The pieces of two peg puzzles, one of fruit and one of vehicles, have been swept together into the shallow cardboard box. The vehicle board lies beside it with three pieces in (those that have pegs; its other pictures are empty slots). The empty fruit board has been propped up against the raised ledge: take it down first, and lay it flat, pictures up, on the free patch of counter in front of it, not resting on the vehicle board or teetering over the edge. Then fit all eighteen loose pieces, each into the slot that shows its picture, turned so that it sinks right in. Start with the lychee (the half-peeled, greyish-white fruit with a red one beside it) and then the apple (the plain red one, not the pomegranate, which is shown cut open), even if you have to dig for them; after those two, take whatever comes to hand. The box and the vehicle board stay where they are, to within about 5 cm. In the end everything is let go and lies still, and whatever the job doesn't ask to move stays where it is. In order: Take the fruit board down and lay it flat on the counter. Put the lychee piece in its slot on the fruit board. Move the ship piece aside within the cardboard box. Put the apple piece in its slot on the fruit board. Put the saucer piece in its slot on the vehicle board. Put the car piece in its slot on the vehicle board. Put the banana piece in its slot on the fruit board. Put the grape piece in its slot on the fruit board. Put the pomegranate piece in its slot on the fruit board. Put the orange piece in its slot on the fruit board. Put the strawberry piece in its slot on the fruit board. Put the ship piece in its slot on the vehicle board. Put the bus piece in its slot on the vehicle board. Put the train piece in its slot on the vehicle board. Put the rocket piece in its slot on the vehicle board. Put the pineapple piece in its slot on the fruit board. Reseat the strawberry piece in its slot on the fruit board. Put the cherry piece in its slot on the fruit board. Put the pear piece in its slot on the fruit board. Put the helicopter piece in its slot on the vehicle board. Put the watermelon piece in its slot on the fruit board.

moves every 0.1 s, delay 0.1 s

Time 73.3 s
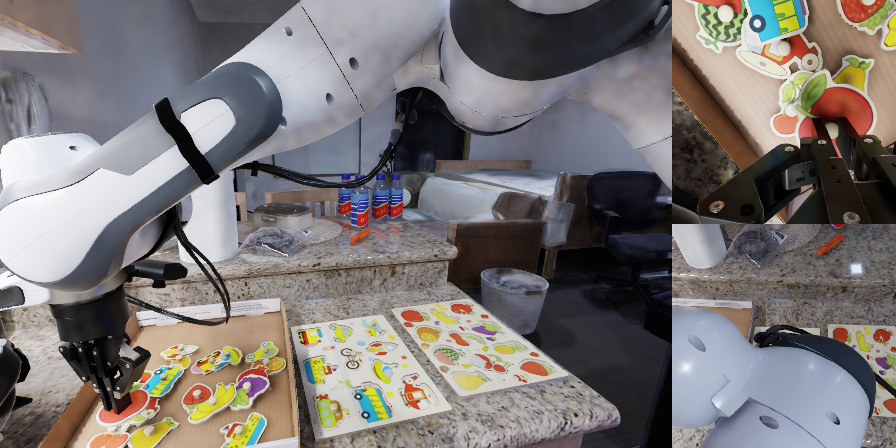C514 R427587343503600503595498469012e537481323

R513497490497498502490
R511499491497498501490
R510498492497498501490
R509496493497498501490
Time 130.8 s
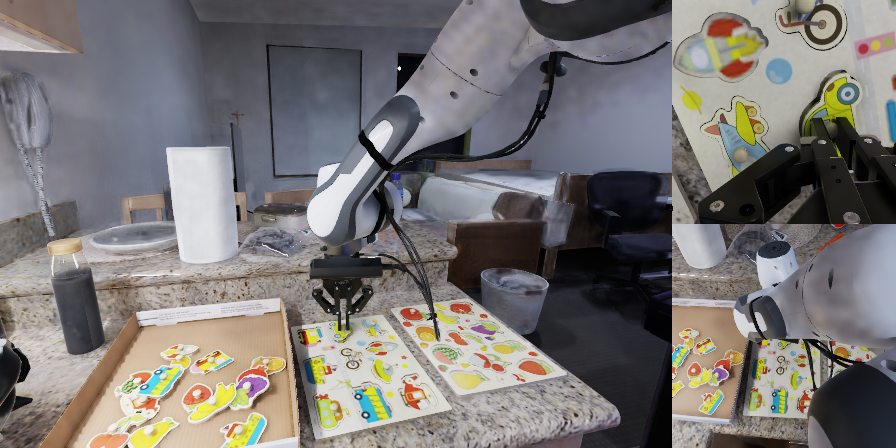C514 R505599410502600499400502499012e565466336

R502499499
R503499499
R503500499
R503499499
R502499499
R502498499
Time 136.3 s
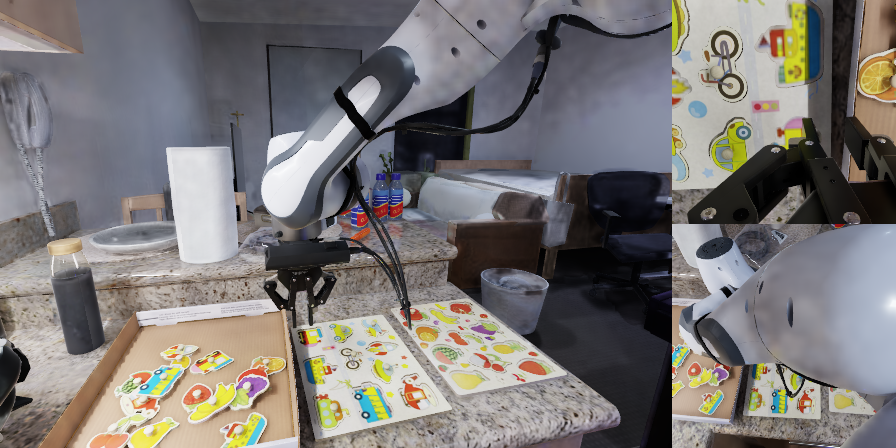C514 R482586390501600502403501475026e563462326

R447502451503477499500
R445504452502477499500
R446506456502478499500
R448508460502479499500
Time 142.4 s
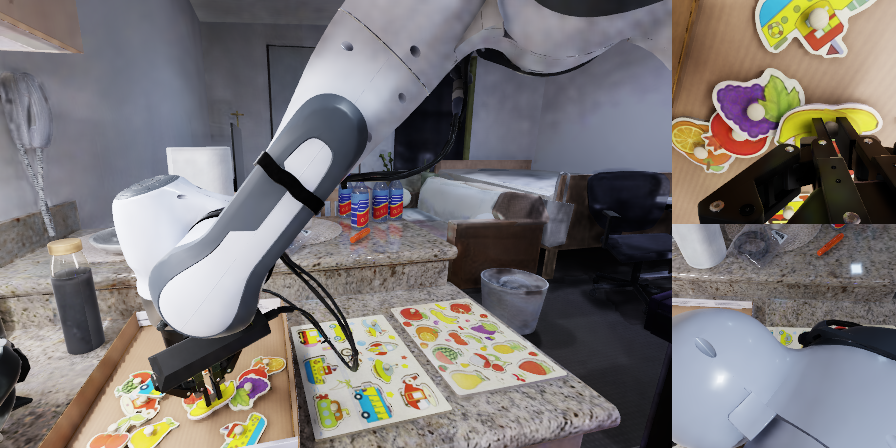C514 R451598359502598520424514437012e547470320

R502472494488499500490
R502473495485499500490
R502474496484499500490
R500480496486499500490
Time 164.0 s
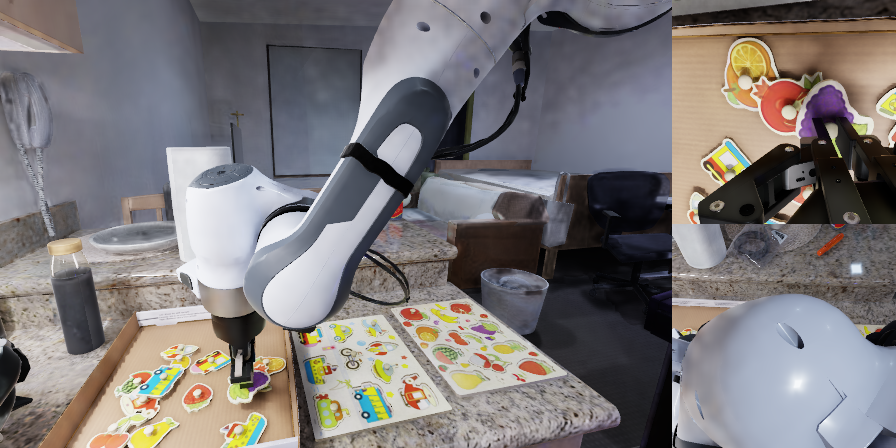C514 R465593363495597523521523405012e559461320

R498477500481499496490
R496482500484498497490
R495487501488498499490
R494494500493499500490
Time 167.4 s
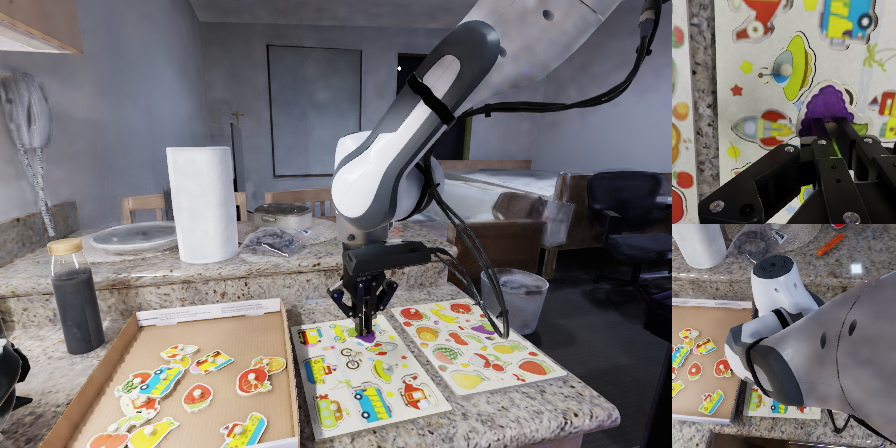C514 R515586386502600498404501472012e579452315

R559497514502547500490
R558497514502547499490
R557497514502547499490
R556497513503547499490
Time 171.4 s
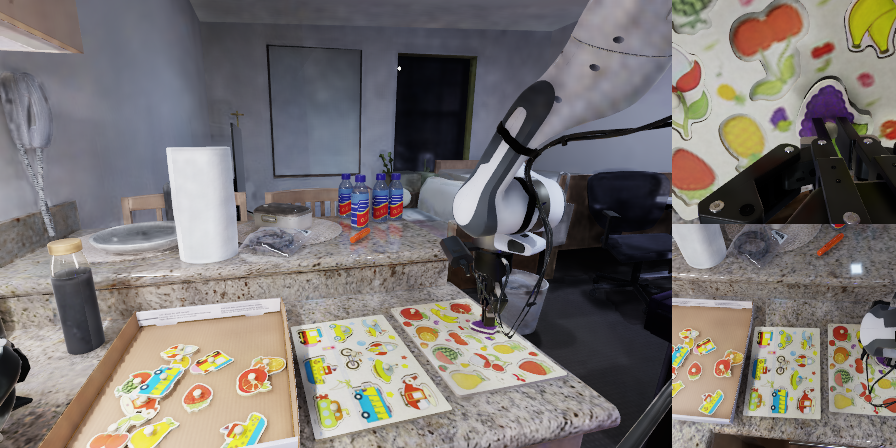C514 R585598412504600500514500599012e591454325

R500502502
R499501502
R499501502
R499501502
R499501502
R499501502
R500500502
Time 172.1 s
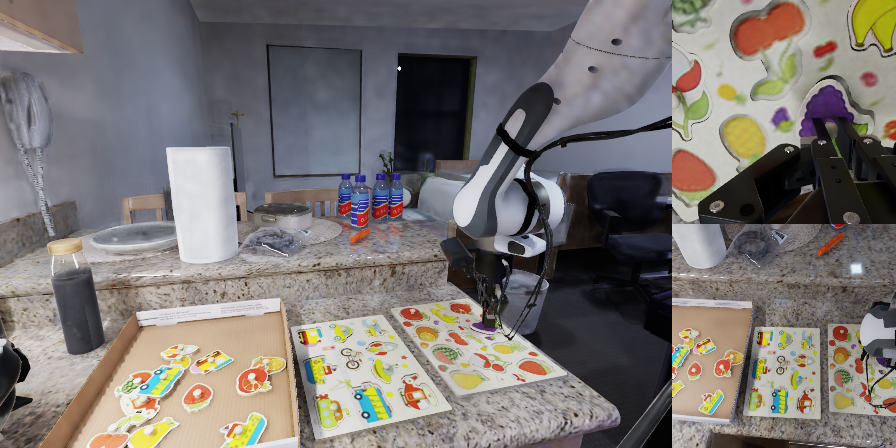C514 R585598412504600499514500599012e590454326

R500500502
R500500502
hold
hold
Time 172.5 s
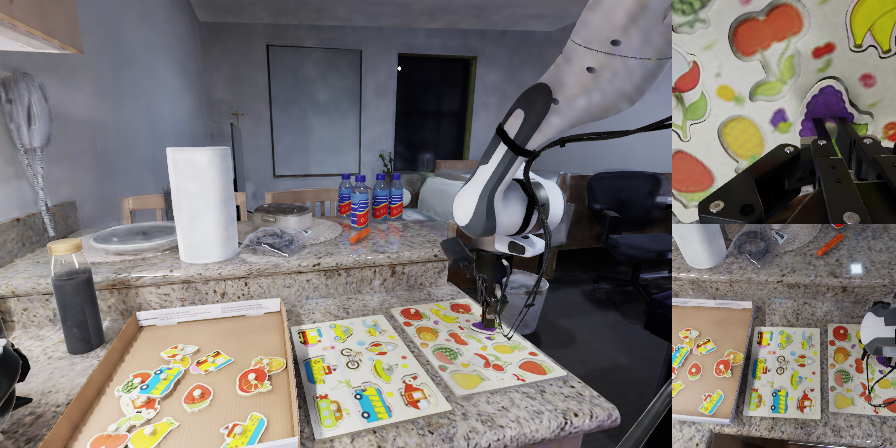C514 R585599412503600499514500599012e590454326

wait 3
R499502500
R499505500499501500490
R499506500
R499505500
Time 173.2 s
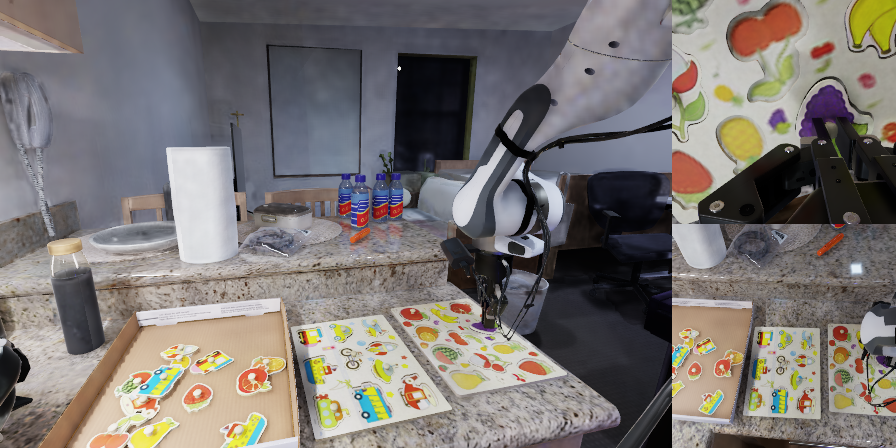C514 R585599412503600499514501599012e590455327

R499503501
hold
hold
hold
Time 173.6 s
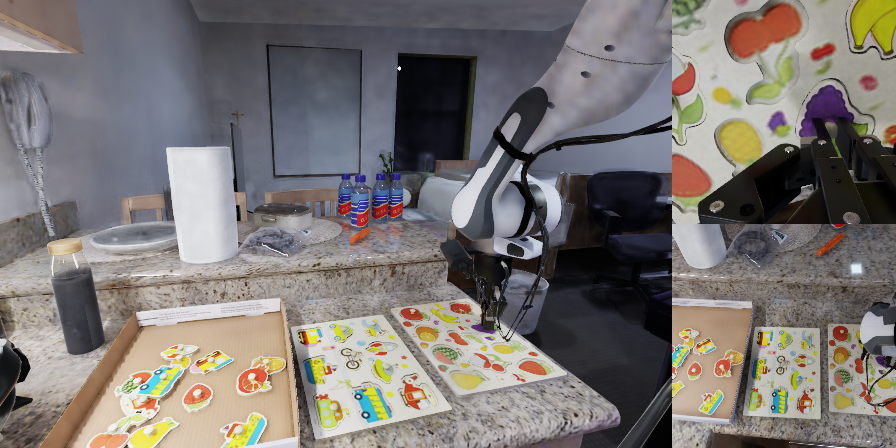C514 R585600412503600498514501599012e590455328

hold
hold
R500500499500501500514
R500500499500501500514
R500500499500501500514
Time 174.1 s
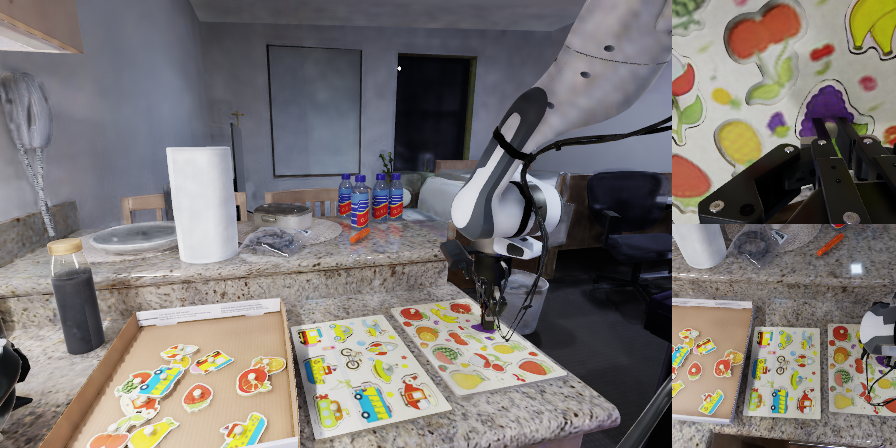C514 R585600412503600498515501599016e590455328

R500500500500500500506
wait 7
R500493500
R500486500
R496475498
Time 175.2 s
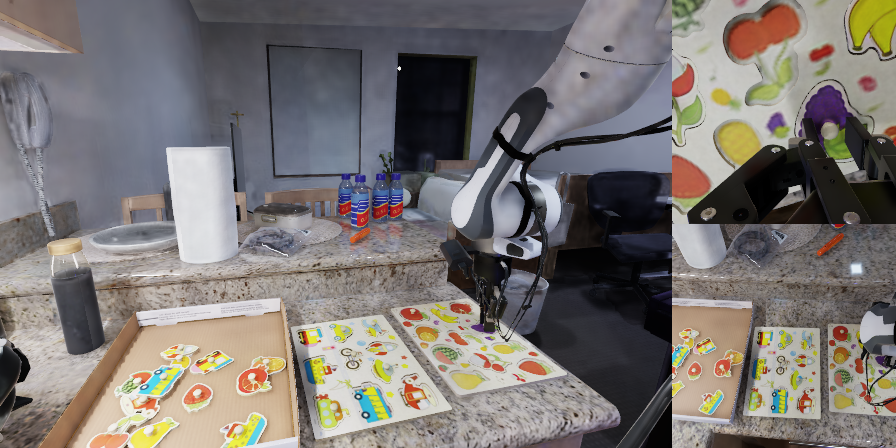C514 R585600413503600499515501599026e590455327

R493465495500498500500
R476461487499493500500
R461461480499488499500
R444468473499482499500
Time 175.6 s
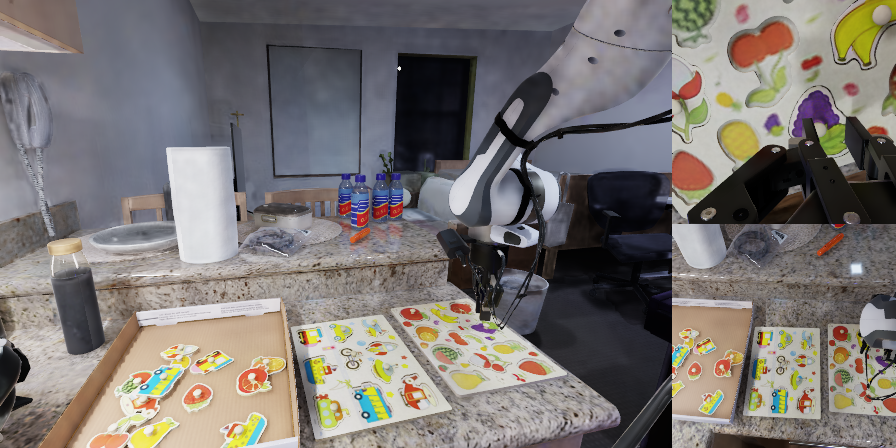C514 R581593414501600500512500599026e590453323

R435475468499479498500
R432484464499477498500
R433490463499477498500
R435494464499476498500
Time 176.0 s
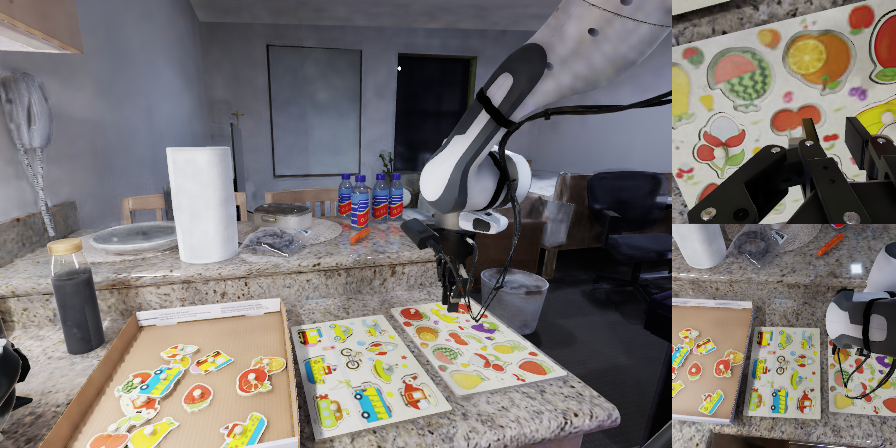C514 R559586408500600501493499600026e588451317

R437496466499476498500
R437497468499475498500
R436498471500475497500
R435499474500475497500
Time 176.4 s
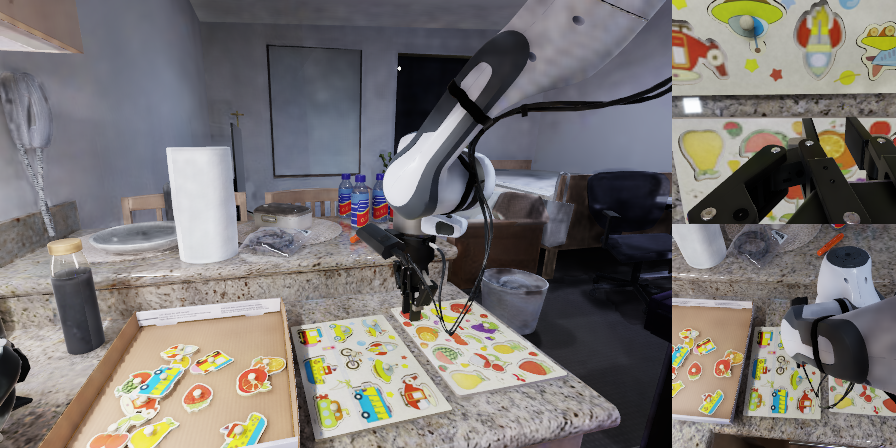C514 R536586398500600501471499596026e584451314

R433501476500475497500
R432503478499475497500
R432504479499475497500
R432505480499475496500
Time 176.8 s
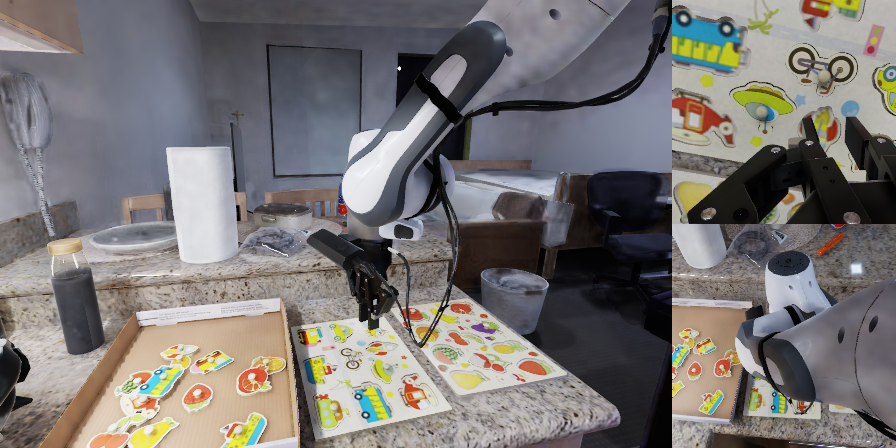C514 R514585390499600503449497586026e579453315

R431505481500475496500
R430506481500474496500
R430506482500474496500
R434506484500476496500
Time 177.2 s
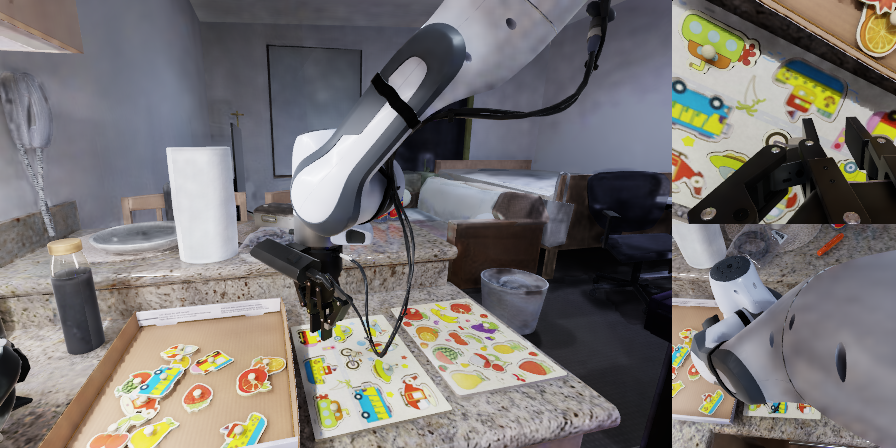C514 R491585382499600503431497572026e571456319

R438506486500477496500
R448505490500481496500
R456505493500483496500
R470504497500487496500
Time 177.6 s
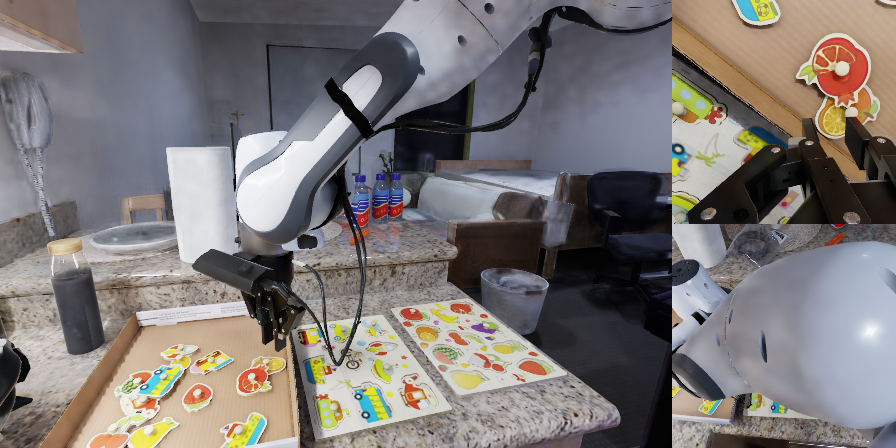C514 R472586376498600503418497557026e563461324

R480504499501490496500
R491503502501493496500
R498502503501494496500
R502501503501495496500
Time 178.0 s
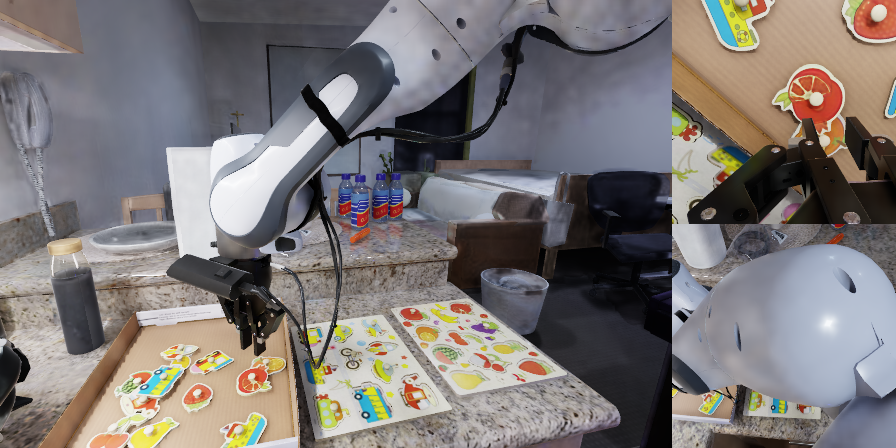C514 R465587374498600502414497551026e559464326

R503500502501496496500
R504500502501496496500
R504500502501496496500
R503500502501497497500
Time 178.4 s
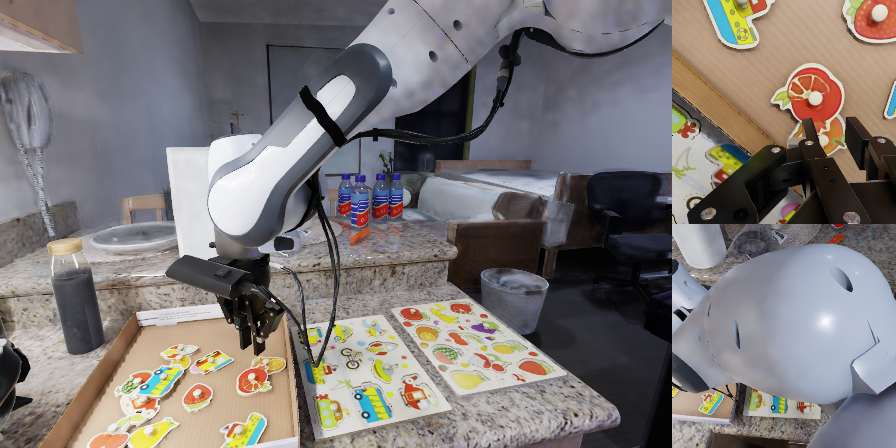C514 R465587375500600502413498550026e558465326

hold
hold
hold
hold
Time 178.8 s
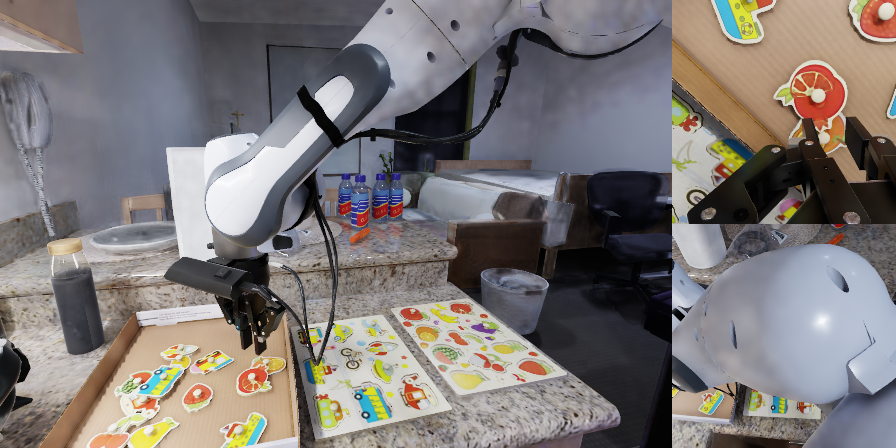C514 R465587375502600503412500548026e558465326

hold
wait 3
R499505497501500499500
R498510495502500498500
R497521492504501497500
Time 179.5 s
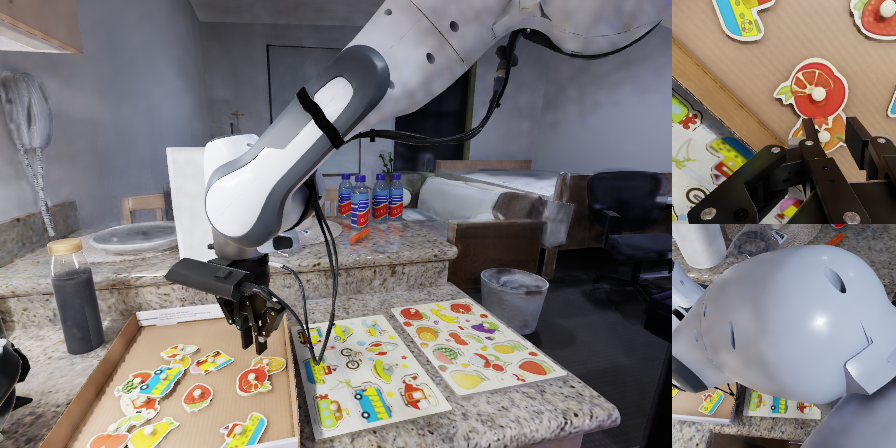C514 R465588375502600504412500547026e557465326

R496530490505502497500
R496532493504502498500
R495531497503502500500
R495524501502502501500
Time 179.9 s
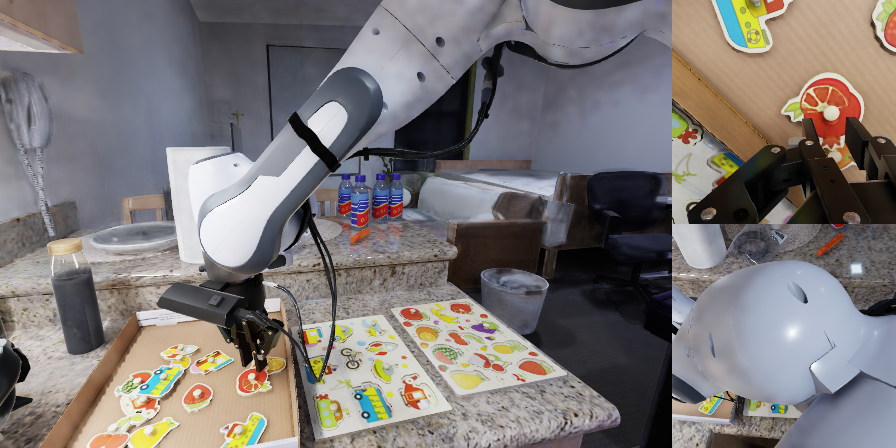C514 R465595372507599507411503546026e554467326

R496517503502503502500
R495509503502503503500
R494504502501503503500
R494501501501502503500
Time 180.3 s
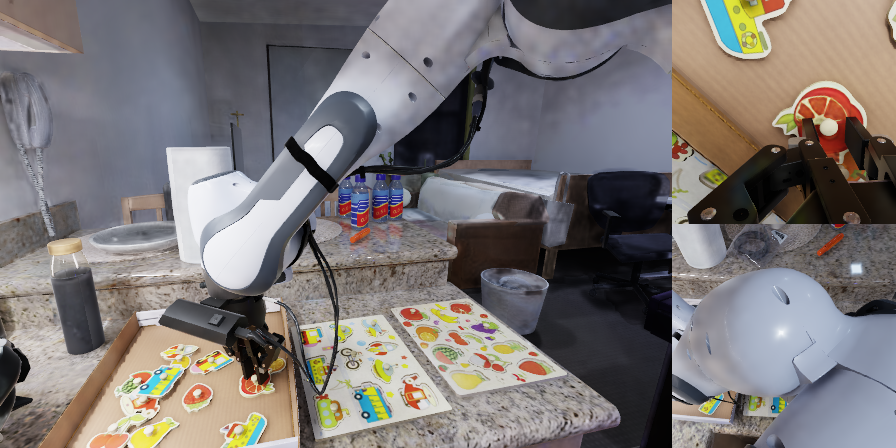C514 R466600373508599508411504546026e552470328

R495500500501502503500
R495501500501502503500
R496501500501502502500
R497502499
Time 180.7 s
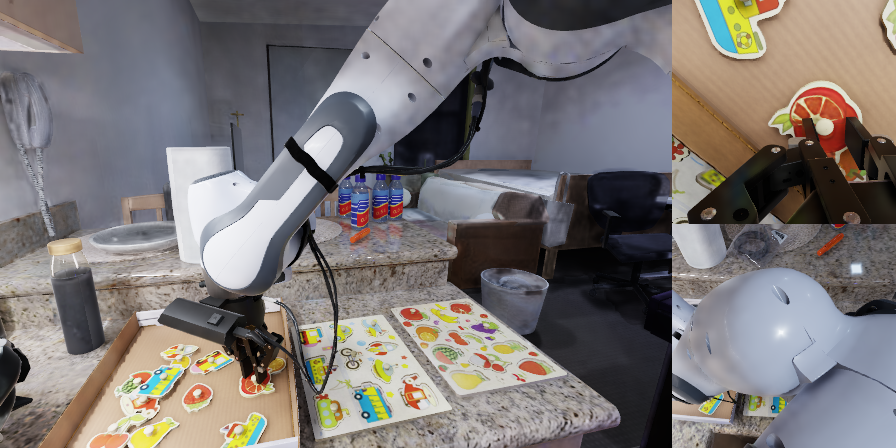C514 R465600373507599508412503547026e552470328

R499502499
hold
hold
hold
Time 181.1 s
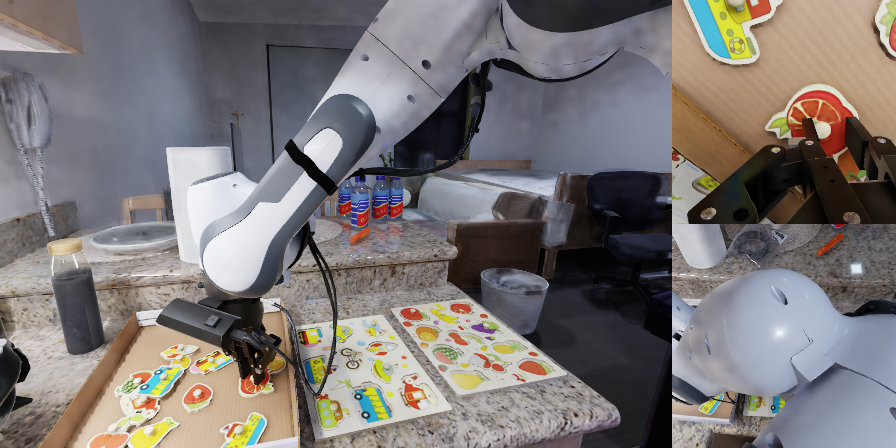C514 R464600373506599509412501548026e551470328

hold
hold
R501499499500500500473
R501499499500500500473
R501499499500500500476
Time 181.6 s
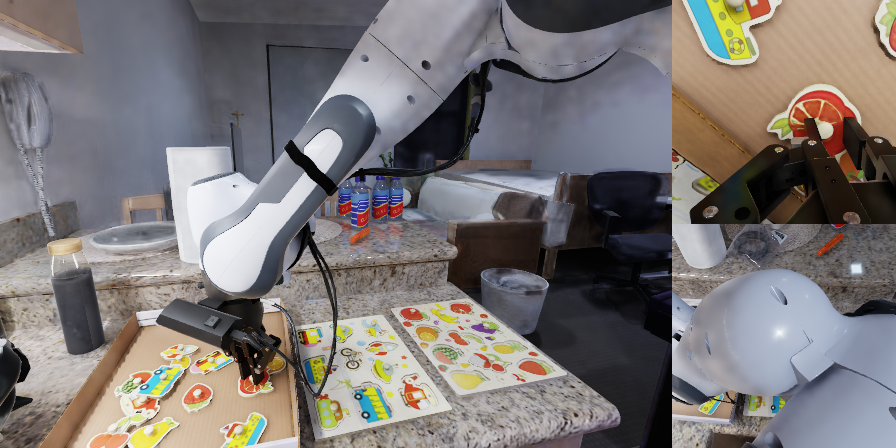C514 R464601373506599509412501548018e551470328

R501499499500500500487
R501499499500500500487
R501499499500500500487
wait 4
R501495499
R501491499
R500480498498500501490
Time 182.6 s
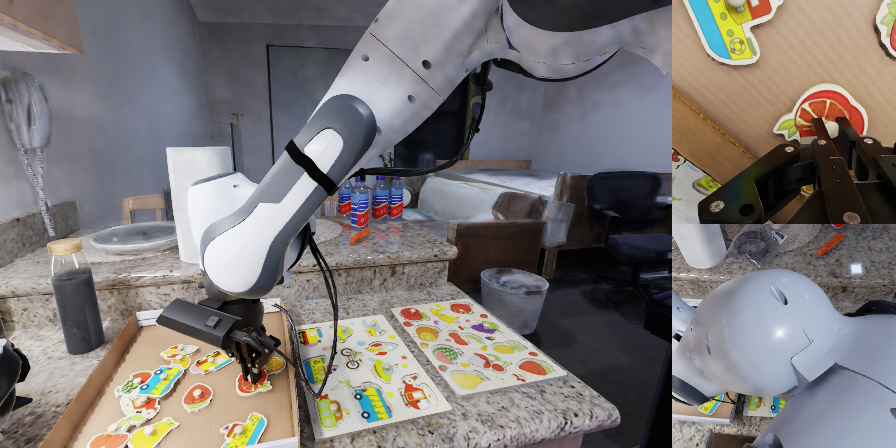C514 R464600373506599509412501548012e552470328

R500470498497500502490
R500462496493500503490
R503459495490500503490
R505465496490499502490
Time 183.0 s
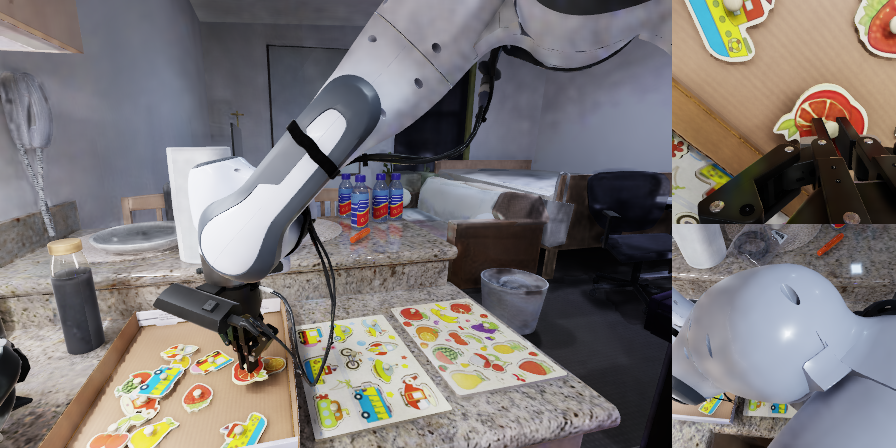C514 R463594373503600508413499549012e554467326

R505473497491498502490
R503484496493498501490
R502492495494498500490
R502496494495498499490
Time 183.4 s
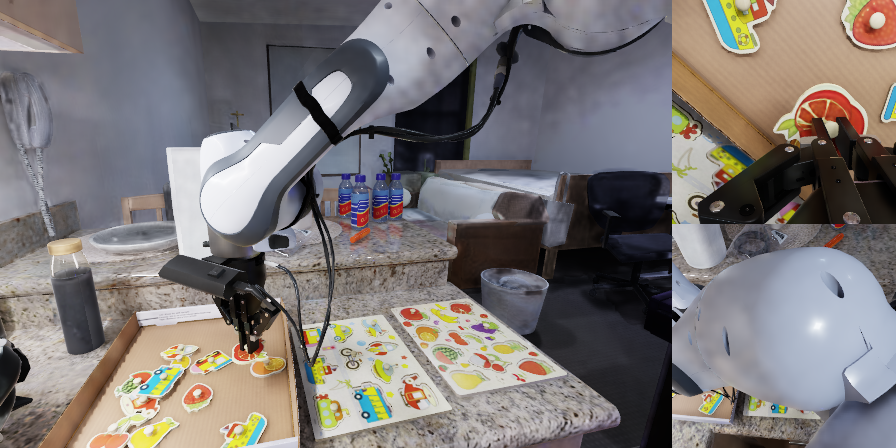C514 R463586373500600503413499549012e558464325

R502497494496498499490
R501497495496498499490
R501497495496498500490
R501497497496499500490
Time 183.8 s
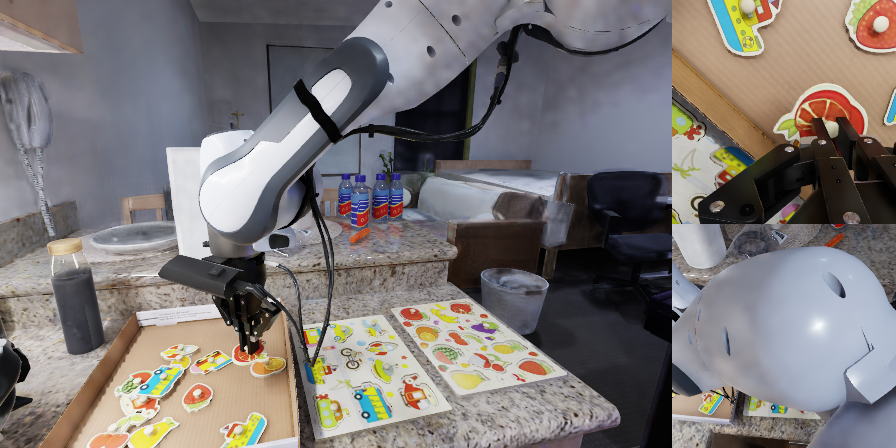C514 R464586372501600502413500549012e558464325

R500497499
R500497501
R498498501
R497499501
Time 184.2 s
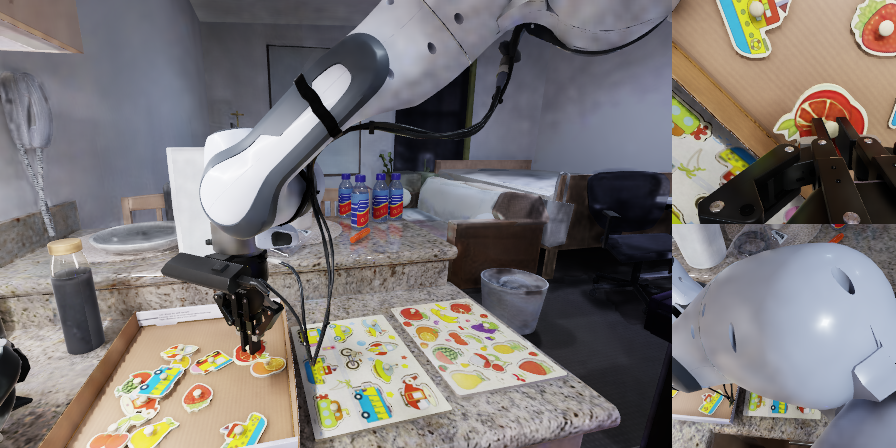C514 R465585372501600499412501548012e559464326

R498500500
R498501500
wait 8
R505501504
R511501507501502500490
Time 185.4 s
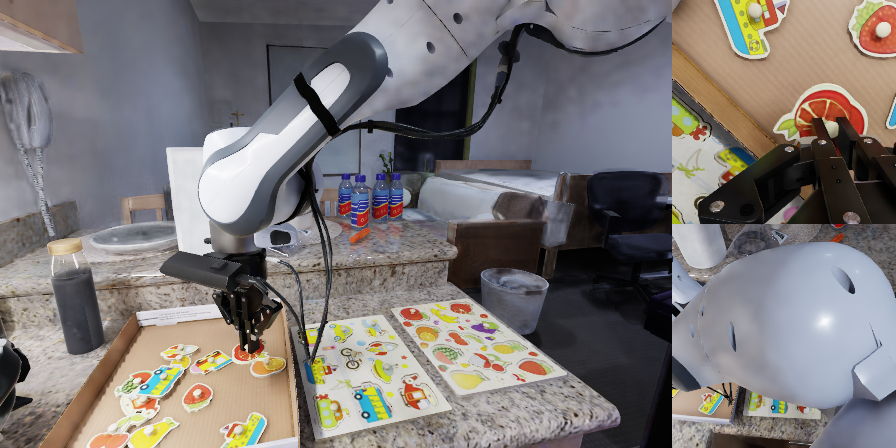C514 R464585372501600498412501548012e559464326

R529500517501504500490
R546500526501507500490
R566499534501509500490
R578497538502510500490
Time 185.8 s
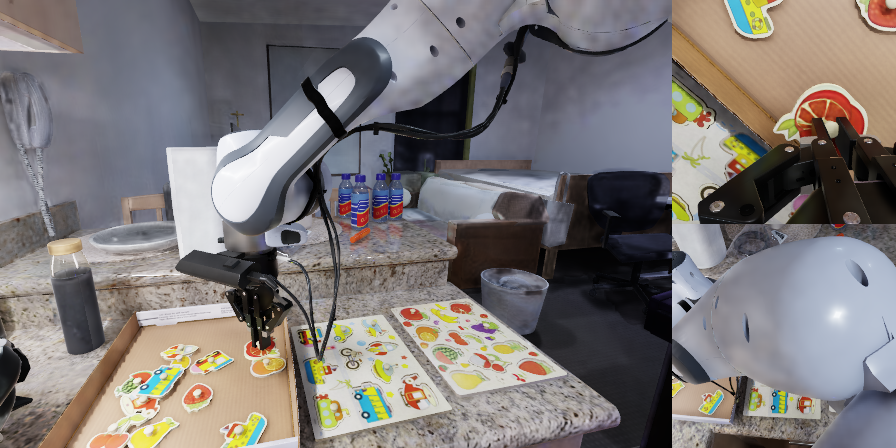C514 R470586377502600498415503552012e560464327

R583495538503510501490
R584494536503510502490
R584494534503510502490
R583495534503510502490
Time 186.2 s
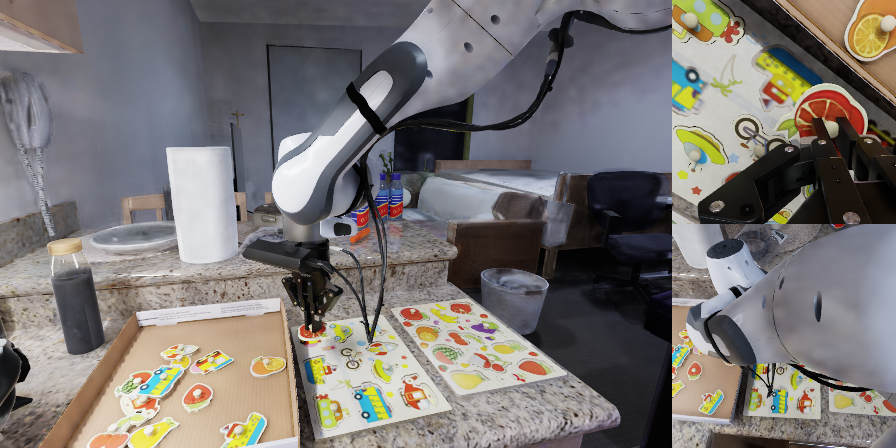C514 R493587391503600497421504562012e568460326

R583495534503510502490
R581496534503510502490
R580496534504510502490
R579497534504510502490
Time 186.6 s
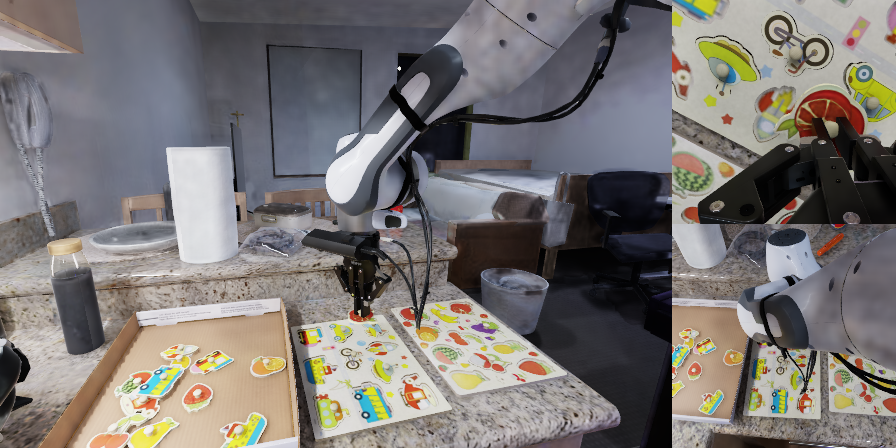C514 R517586404503600497429504570012e576457326

R579498533504510501490
R578499534503511501490
R577500534503511501490
R576502535503510501490
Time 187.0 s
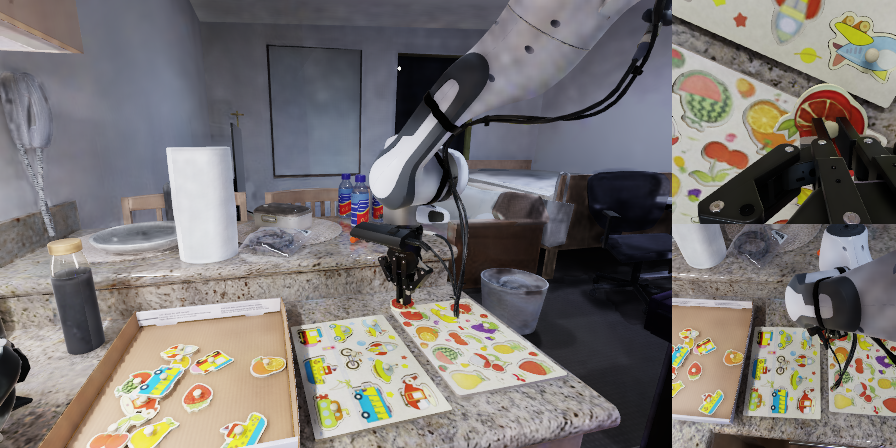C514 R541586416503600497438504578012e581456327

R575506537503510501490
R573510539503510501490
R566516538503509501490
R559521538503508501490
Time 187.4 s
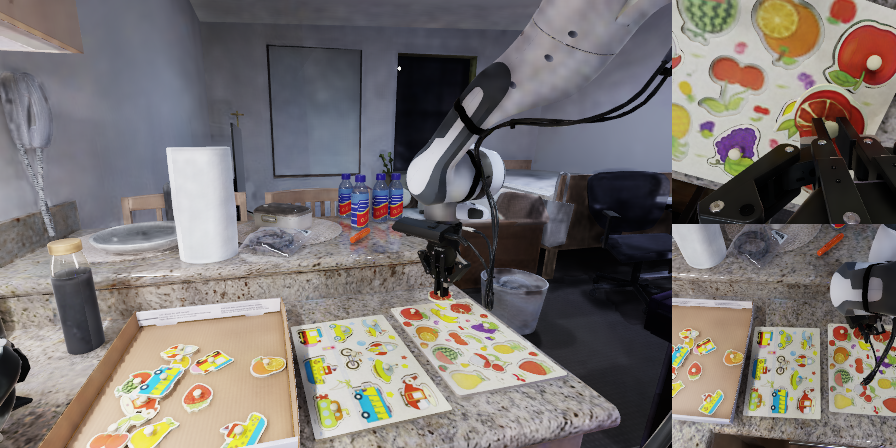C514 R565587426503600498448503585012e586457330

R544527531503506501490
R531532524502504501490
R516529516
R507524511
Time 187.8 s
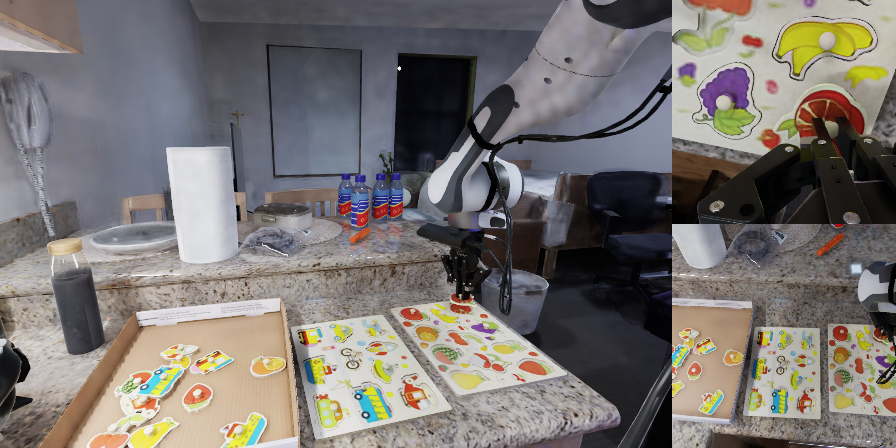C514 R579594433502600498454502589012e588461337

R502514508
R502506507503500500490
R501501506503499500490
R501499505503499500490
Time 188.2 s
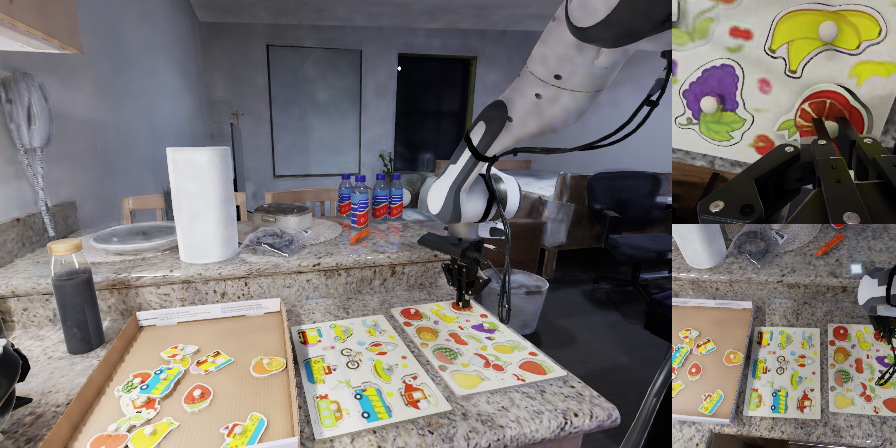C514 R580599435502600498455503589012e588463341

R502499504503499500490
R502500503
R502501501
R502501499
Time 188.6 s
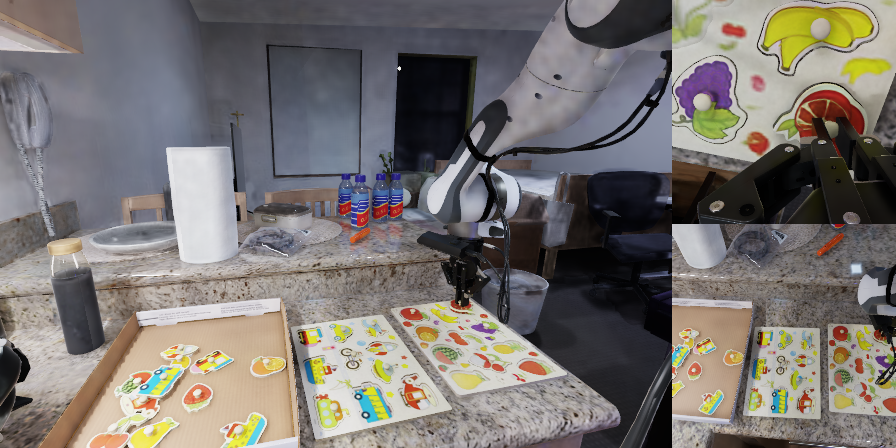C514 R580598436502600499454501589012e588463341

R502501498
R502501497
R502500497
R501500498
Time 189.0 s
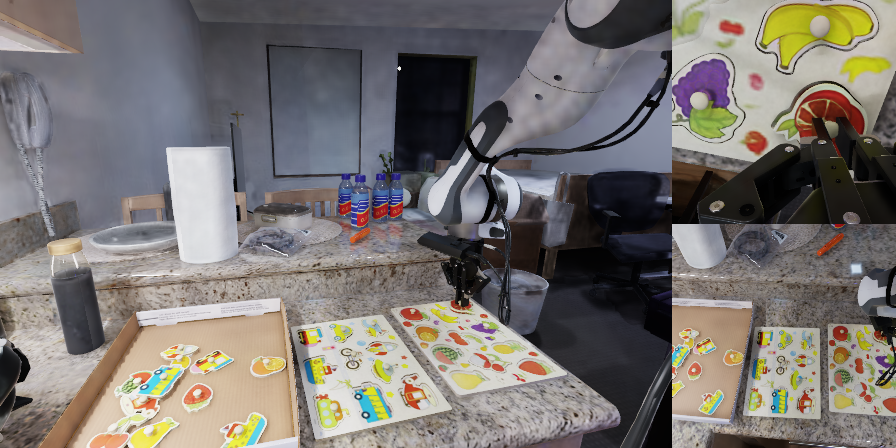C514 R580599436502600500454501589012e588463341

hold
R500498499
R500498499
R500498499
R500498500500501500490
R500498500501502499490
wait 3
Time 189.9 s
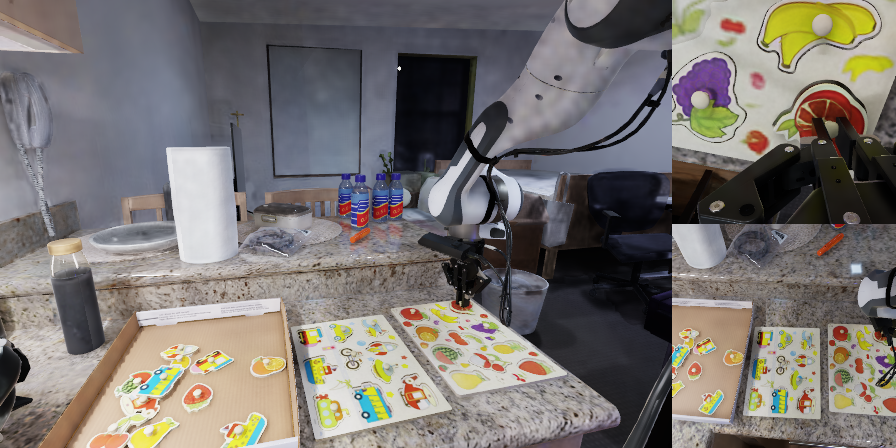C514 R580599436502600501454500589012e587463341

hold
hold
hold
hold
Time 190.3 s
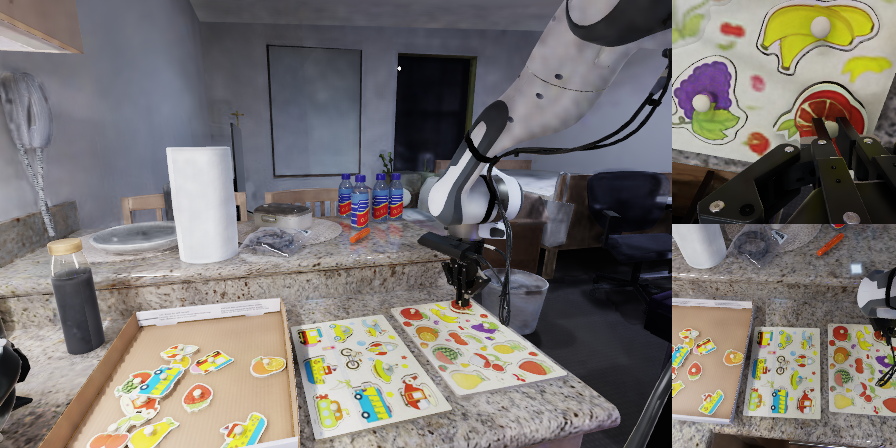C514 R580599436502600501455500589012e587463341

hold
hold
R500501500
R499501500
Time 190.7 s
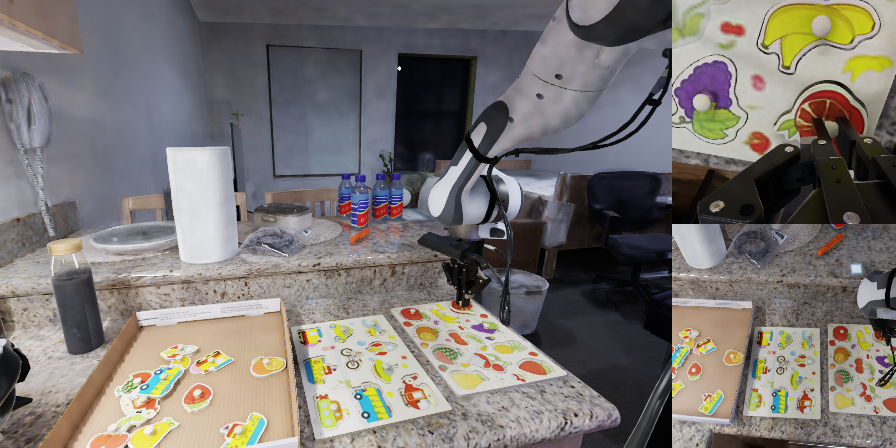C514 R580599436503600501455500590012e587463341

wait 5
R500503501
R500506501
R500507501
R500506502
R500505502
R500505503
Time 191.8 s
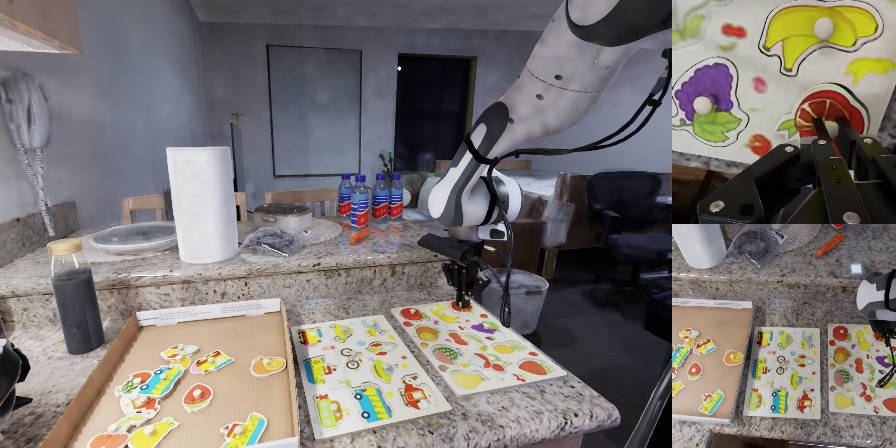C514 R580599436503600501455500590012e587463341

R500505503
R500505503
R500505503
R500505503
R500505503
R500504502
R500504502
R500504502
R500504502
R500504502
R500504502
R500504502
R500504502
R500504502
R500504502
R500504502
R500505502
R500505502
R500505502
R500505502
R500502501
R500502501
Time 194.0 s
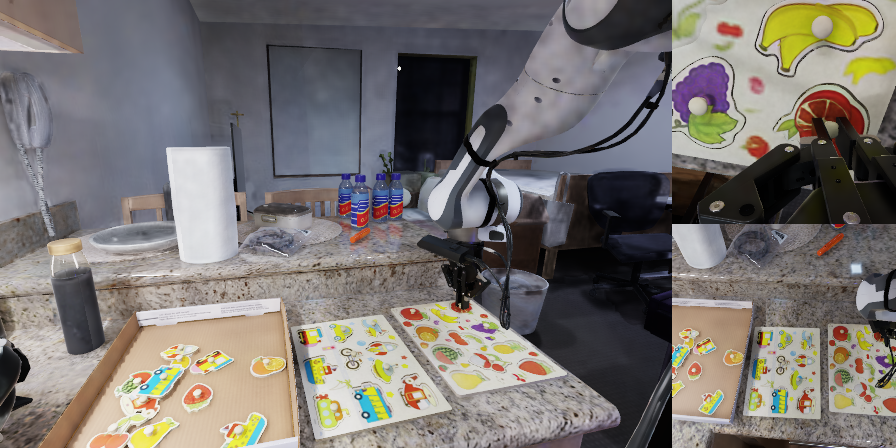C514 R580600436503600501455500590012e587463342

R500502501
R500502501
R500502501
R500502501
R500502500
R500502500
R500502500
R500502500
R500502500500500500514
R500502500500500500514
R500502500500500500514
R500502500500500500506
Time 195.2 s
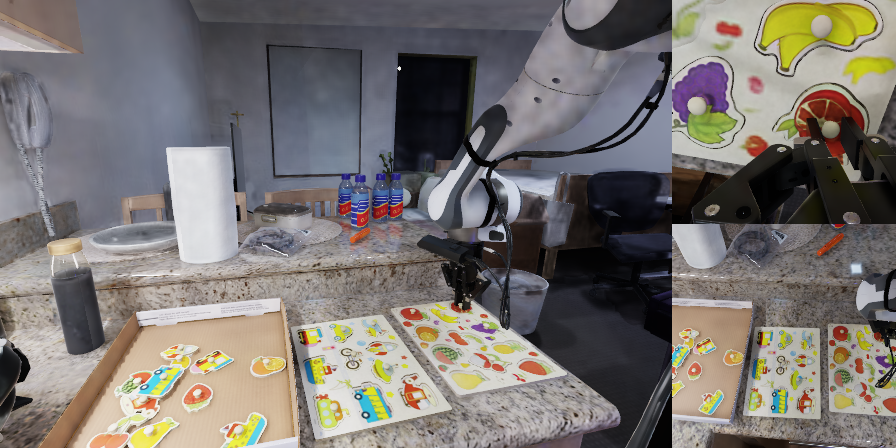C514 R580600436503600502455500590023e587464342

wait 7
R500495500
R500488500
R496476499499499500500
R493465497499497500500
R478457488499491500500
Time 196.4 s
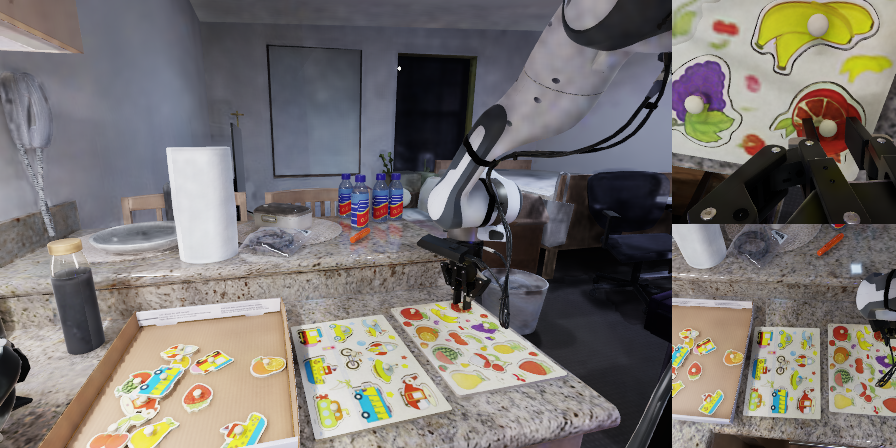C514 R580600437503600502455499589026e587463341

R465453479498484500500
R450456469498477500500
R441462462498473500500
R439471456498470500500
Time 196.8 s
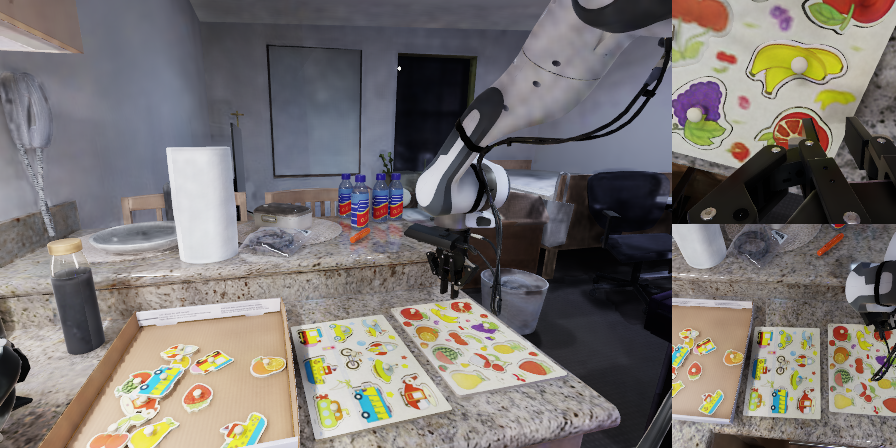C514 R569592435503600503443499582026e585461337

R440477454497469500500
R442481454497469500500
R444483456498469499500
R445485457498468499500
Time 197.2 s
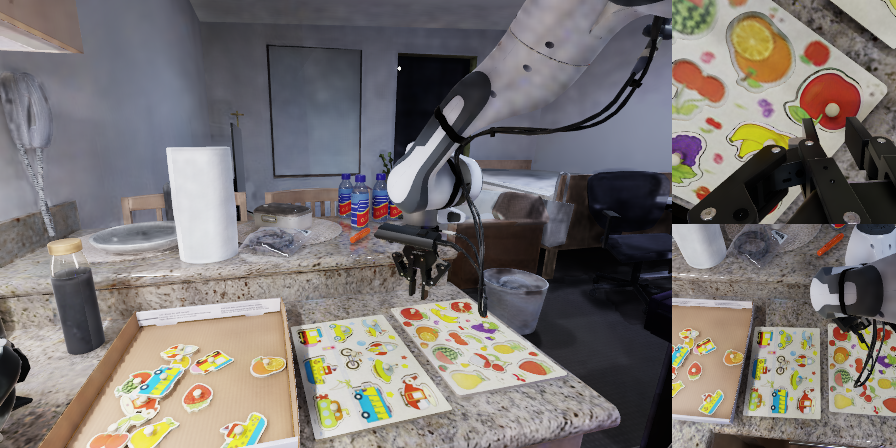C514 R547589426501600502422500562026e582458332

R445486457498468499500
R445487458498468499500
R446487460499468499500
R446488461499468499500
